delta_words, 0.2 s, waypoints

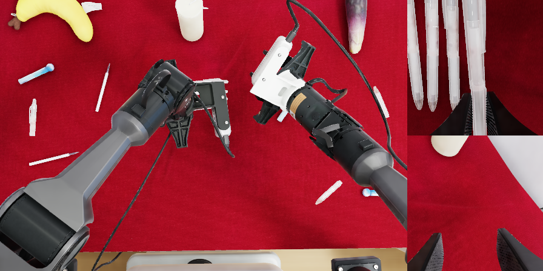R 110 743 169, -39 68 62, 48 -42 77, 42. L -53 789 91, 0 100 -3, 14 -3 -99, 10. Camera 853, -1 100 5, 100 1 0

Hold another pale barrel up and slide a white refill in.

R right 15 down 3 away 6 tipnear 3 cw 5 tipleft 1 open 1 L right 4 down 11 away 2 tipaway 1 cw 4 tipleft 1 close 10
